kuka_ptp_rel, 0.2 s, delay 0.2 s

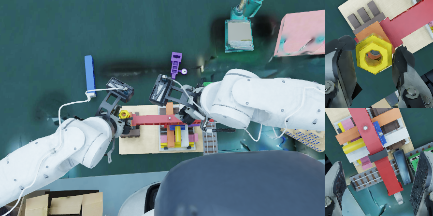R joints 16 -52 -7 -116 1 15 64, 374 -18 304, 23 36 -90, 90 -44 6, 62. L joints 28 -27 -18 -130 20 31 -57, 370 154 230, 42 -27 -87, -54 -84 0, 31. Camera 170 52 1050, 26 -2 -97, -7 -100 0

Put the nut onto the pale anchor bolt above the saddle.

R: GRIP(62.9)
L: PTP_REL {A1 0.60, A2 -0.32, A3 0.53, A4 0.60, A5 0.56, A6 -0.15, A7 0.80}
L: GRIP(24.7)
